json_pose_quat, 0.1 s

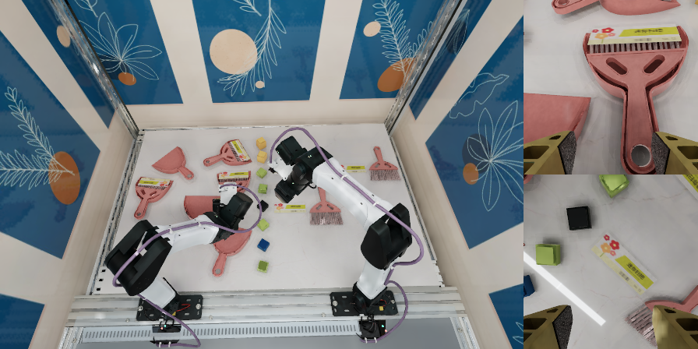R 321 -83 166, 21 16 -96, 69 -72 3, 52. L 337 129 70, 78 12 -62, 8 -99 -9, 50. Camera -140 6 974, 55 0 -84, -2 -100 -1
{"right": {"position": [0.321, -0.083, 0.166], "rotation": [0.036, -0.919, -0.370, -0.130], "gripper": 0.052}, "left": {"position": [0.337, 0.129, 0.070], "rotation": [0.057, -0.899, -0.017, -0.433], "gripper": 0.050}}

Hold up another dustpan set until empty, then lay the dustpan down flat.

{"right": {"position": [0.305, -0.088, 0.162], "rotation": [0.036, -0.919, -0.381, -0.093], "gripper": 0.053}, "left": {"position": [0.362, 0.110, 0.082], "rotation": [0.020, -0.888, -0.026, -0.459]}}
